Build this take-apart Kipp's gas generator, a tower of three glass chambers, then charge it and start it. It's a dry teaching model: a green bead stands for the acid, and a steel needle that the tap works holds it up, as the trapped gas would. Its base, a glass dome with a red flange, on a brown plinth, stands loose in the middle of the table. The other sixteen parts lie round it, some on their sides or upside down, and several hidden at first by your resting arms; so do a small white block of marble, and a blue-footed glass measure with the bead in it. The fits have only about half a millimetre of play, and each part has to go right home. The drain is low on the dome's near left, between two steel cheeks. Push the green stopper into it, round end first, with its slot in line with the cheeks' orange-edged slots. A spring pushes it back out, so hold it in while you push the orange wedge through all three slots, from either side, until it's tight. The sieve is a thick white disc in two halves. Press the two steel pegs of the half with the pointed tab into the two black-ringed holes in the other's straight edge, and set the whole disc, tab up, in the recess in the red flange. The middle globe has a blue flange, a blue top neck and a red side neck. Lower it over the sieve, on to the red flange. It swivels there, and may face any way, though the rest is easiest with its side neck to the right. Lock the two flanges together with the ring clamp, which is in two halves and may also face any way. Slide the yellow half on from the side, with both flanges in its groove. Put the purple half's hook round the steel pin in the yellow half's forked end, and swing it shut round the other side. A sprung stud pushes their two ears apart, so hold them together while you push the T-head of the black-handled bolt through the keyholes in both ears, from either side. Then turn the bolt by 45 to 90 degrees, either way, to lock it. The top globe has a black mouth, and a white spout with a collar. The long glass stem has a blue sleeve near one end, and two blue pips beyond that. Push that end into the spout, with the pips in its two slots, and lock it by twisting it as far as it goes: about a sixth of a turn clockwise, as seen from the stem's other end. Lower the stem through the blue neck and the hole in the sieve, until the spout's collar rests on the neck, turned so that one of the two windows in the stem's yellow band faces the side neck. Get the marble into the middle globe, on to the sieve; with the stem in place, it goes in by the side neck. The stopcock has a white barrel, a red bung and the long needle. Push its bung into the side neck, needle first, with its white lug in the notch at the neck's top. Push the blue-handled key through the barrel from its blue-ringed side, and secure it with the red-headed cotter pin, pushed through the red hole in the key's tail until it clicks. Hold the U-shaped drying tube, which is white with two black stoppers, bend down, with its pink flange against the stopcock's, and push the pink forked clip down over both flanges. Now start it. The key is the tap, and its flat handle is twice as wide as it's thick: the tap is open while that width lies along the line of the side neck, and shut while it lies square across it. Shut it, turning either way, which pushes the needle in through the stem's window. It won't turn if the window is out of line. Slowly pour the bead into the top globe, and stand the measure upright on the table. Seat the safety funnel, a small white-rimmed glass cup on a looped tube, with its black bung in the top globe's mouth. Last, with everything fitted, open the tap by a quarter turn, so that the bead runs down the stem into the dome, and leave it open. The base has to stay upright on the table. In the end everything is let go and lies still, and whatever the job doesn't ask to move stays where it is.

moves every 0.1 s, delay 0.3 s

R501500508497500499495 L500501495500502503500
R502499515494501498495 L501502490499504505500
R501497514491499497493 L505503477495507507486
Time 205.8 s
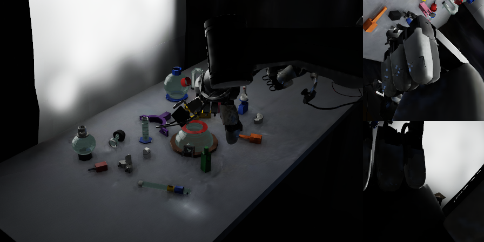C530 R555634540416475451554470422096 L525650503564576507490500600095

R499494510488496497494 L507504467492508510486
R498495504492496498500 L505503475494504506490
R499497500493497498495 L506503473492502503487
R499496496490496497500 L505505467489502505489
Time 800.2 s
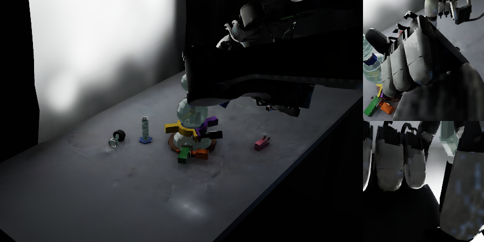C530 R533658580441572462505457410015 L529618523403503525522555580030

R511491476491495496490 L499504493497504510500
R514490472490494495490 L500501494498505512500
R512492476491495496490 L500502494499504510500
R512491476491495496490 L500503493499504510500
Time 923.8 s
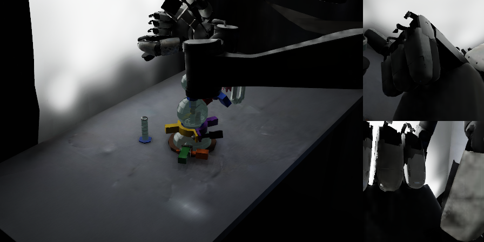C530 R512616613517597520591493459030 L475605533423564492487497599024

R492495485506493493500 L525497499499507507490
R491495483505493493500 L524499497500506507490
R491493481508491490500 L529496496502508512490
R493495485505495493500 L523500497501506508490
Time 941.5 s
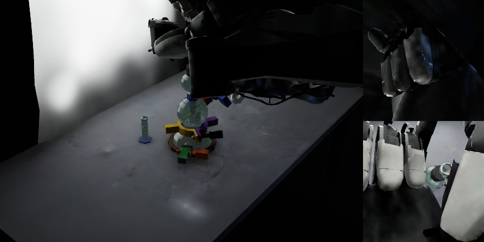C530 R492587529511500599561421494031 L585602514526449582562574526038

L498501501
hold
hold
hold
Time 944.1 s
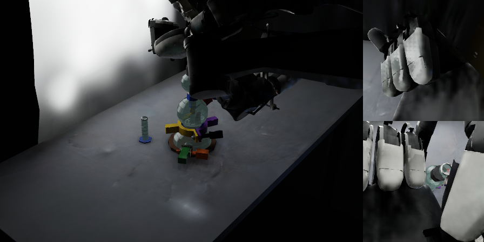C530 R492587529511500599561421494031 L550610532473520594596504527038

L478518502494494484500
L479520501494494483500
L479521499495495483500
L479524497497495483500
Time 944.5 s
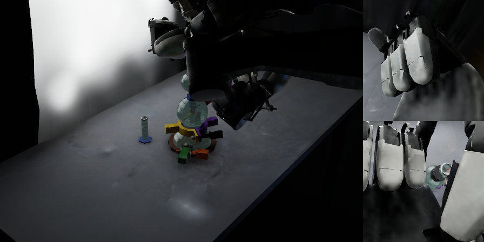C530 R492587529511500599561421494031 L541617533471535589592484536038

L478525496498494483500
L481529494499495482500
L484531491500497482500
L490532489502499485500
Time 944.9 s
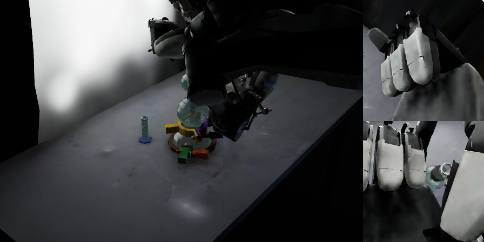C530 R492587529511500599561421494031 L532625532474547585582464545038

L495529490503500488500
L499524492503500490500
L502520496503501493500
L503517499503502495500
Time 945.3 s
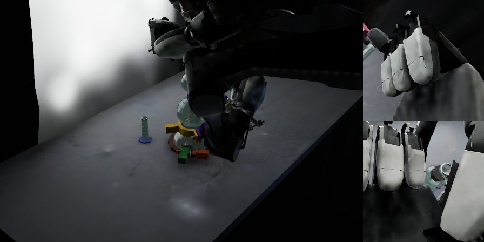C530 R492587529511500599561421494031 L526635529482550585571446546038

L503515500502501497500
L503511500502501498500
L503508503
L501506506
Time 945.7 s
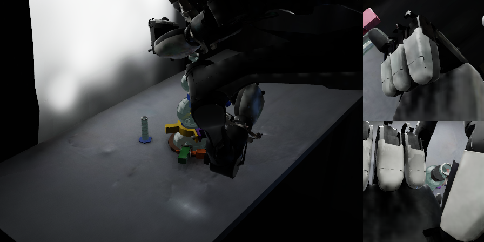C530 R492587529511500599561421494031 L526642528487548587567440543038

L500505507
L500505507
L500503506
L501502504500500499463
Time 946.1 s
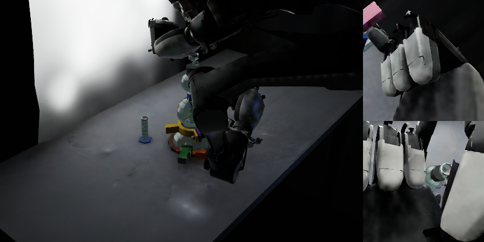C530 R492587529511500599561421494031 L527644529488547587567439542038

L501501502500500499463
L501500501500500500478
L500500500500500500488
L500500500500500500488
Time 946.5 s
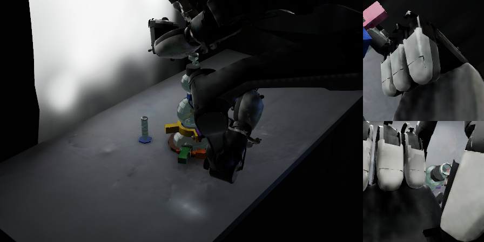C530 R492587529511500599561421494031 L527645530489547588566438542015

L500500500500500500488
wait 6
L500500500499500503490
L501499500497500507490
L501500500493500511490
L499499500491500513490
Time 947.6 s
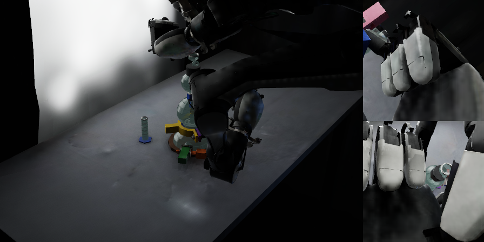C530 R492587529511500599561421494031 L527645530488547588567438542015

L499499500490500515490
L499499500489500515490
L499499500489500515490
L499499500490500515490
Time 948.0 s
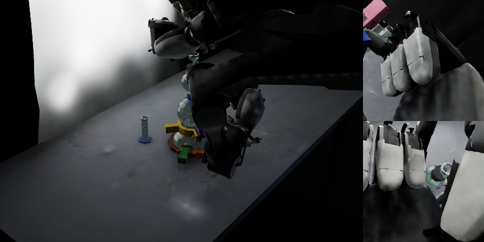C530 R492587529511500599561421494031 L527645530479552583576456547015

L499499500490499516490
L499499500490499516490
L500499500490500515490
L499499500490500515490
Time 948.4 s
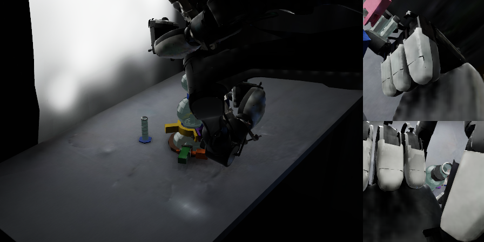C530 R492587529511500599561421494031 L527645530468557576583479551015

L499499500490499515490
L499499500490499515490
L500499500490500515490
L500499500490500515490
